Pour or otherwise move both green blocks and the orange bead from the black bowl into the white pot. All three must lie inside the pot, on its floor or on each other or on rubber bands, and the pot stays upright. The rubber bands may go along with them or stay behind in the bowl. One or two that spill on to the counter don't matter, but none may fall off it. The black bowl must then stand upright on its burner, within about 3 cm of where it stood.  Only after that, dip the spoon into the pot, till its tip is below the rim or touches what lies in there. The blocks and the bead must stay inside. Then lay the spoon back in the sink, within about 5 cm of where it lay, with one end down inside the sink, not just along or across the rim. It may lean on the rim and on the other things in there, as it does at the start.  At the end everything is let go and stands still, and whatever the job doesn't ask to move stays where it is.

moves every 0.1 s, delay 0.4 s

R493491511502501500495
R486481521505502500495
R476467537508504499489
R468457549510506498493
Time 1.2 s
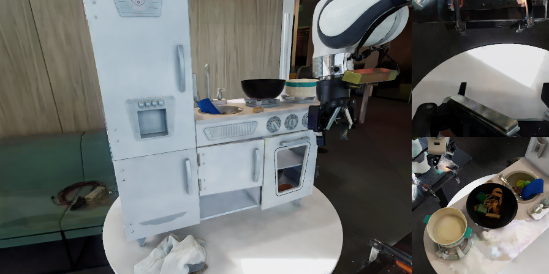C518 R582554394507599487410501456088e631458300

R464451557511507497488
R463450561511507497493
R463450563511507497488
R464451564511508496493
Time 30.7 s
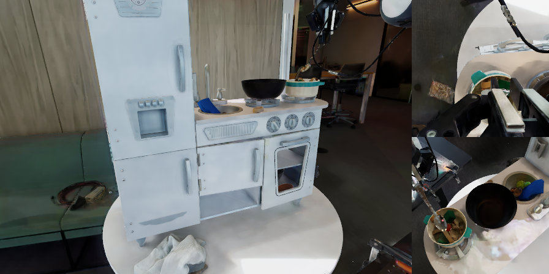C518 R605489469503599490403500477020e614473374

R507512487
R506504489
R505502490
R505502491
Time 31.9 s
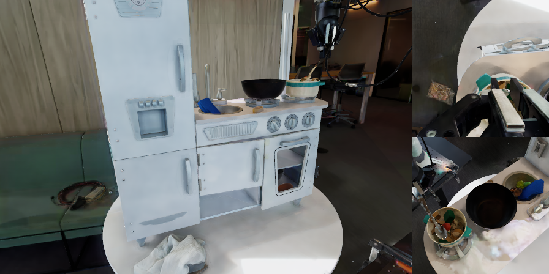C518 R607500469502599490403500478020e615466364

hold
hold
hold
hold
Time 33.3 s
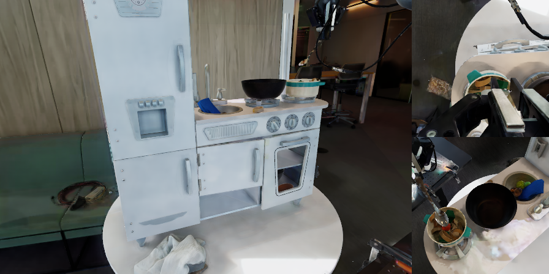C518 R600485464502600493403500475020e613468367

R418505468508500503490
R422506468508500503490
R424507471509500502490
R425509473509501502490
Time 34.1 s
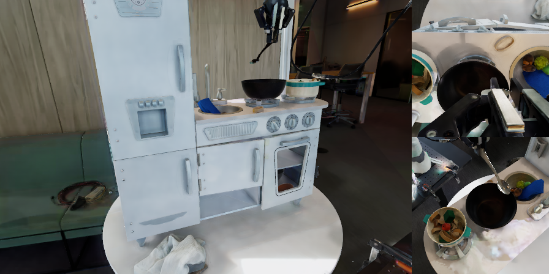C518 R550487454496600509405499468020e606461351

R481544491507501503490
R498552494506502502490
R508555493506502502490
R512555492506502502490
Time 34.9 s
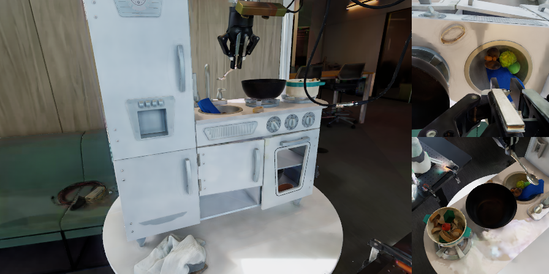C518 R526507448492597522407500464020e606457341

R512540498504503502490
R509532501503503502490
R507527503502503502490
R505519505501504502490
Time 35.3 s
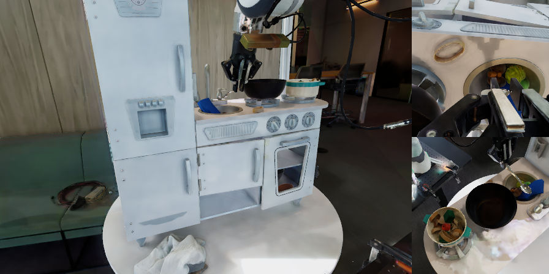C518 R528527446490596527408501462020e609456335

R504514506501504502490
R502506506501504502490
R501501507501504502490
R501498507500504502490
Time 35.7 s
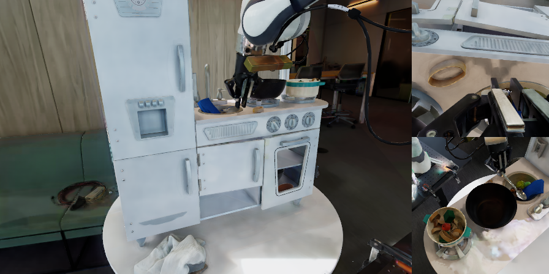C518 R529538445489595529408502461020e610456334

R501498506500504502490
R501498506500504502490
R501498506500504502490
R501498506500503501490
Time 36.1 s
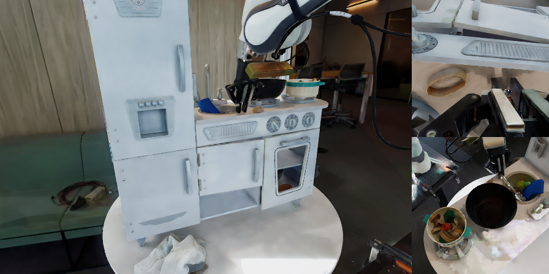C518 R530540445489595530408502461020e610456334

R500498504
R498498502
R497499502
R498499502
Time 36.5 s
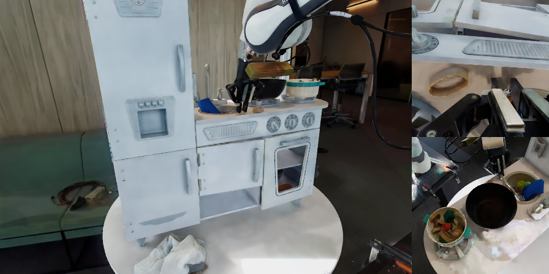C518 R530540446489595530407501463020e610456334

R498499502
R498499502
R498500501
hold
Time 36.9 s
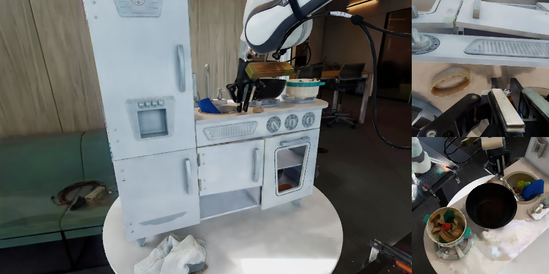C518 R530539446489595530407500464020e610456334

hold
hold
hold
hold
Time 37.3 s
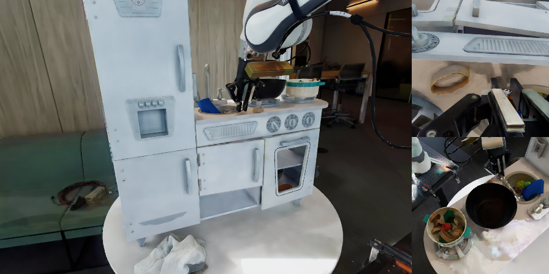C518 R530539447489595531407500464020e610456334

hold
R501499500499500500518
R501499500499500500518
R501498499499500500518
R501498498499500500510
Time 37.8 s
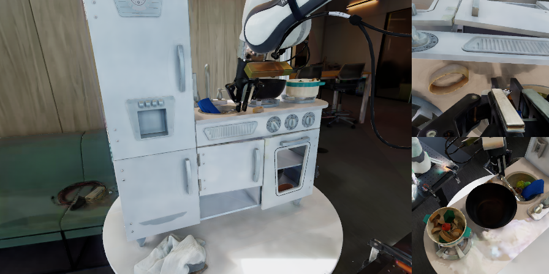C518 R530539447489595531407500464020e610456335

R501488494
R503479490
R505460486500500500515
R507445481500500500515
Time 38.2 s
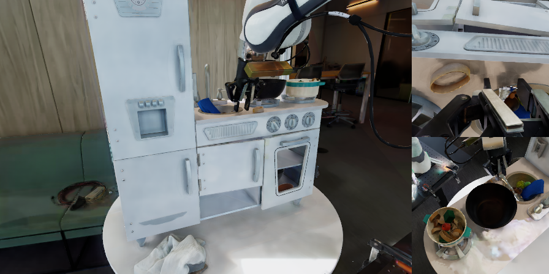C518 R530539447489595531407500464038e610456335

R508439479500500501536
R507440478499499501527
R505453481499499501534
R503466484498498502527
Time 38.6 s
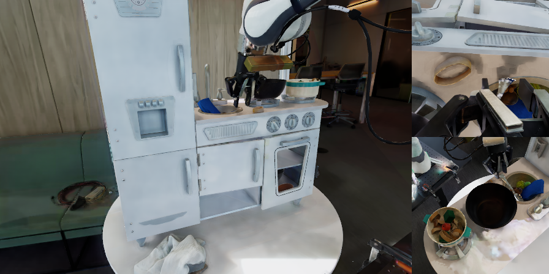C518 R530533447490595531406501465046e611455334

R500482487498498502518
R499493490498498502509
R499498491498497501500
R499500491498497501500
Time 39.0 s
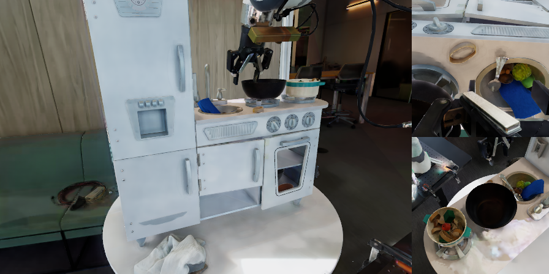C518 R533516444491594532406502466074e613455328

R498500491498497501500
R498499491498497502500
R499499492498498502500
R500499494
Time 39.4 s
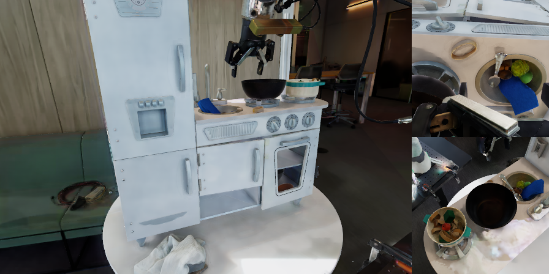C518 R533513443491594532406502467088e614454327

R502499496
R502500497
R502501498
R502502499
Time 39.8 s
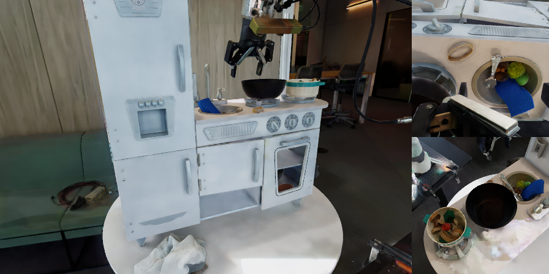C518 R532513441489595530406500465088e614454327

R502502500
R501502501
hold
hold
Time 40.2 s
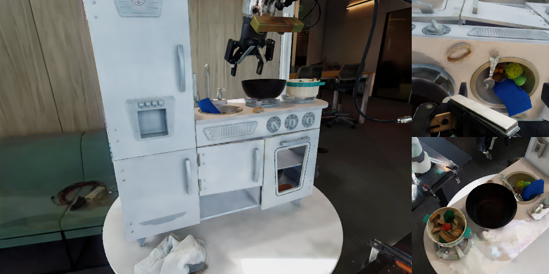C518 R532513441488595530407500464088e614454326

hold
hold
hold
hold
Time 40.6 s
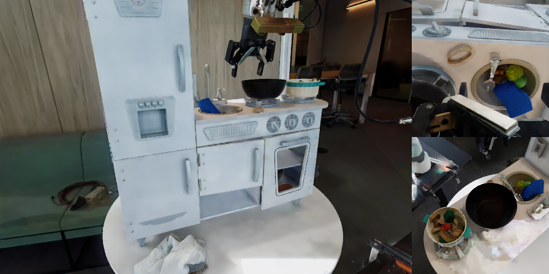C518 R533513440489595530407500464088e614454326

hold
hold
hold
hold
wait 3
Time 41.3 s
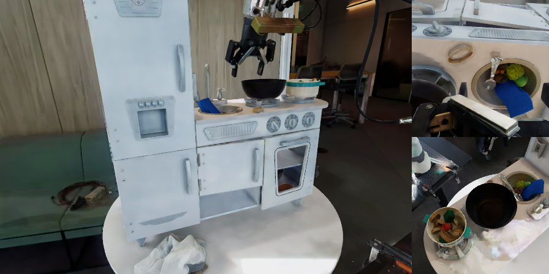C518 R533513441488595530407500464088e614454326

hold
hold
hold
hold
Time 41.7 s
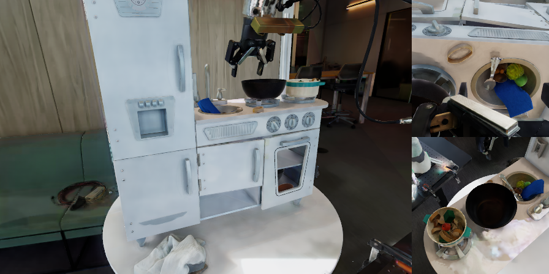C518 R533513441488595530407500464088e614454326

done
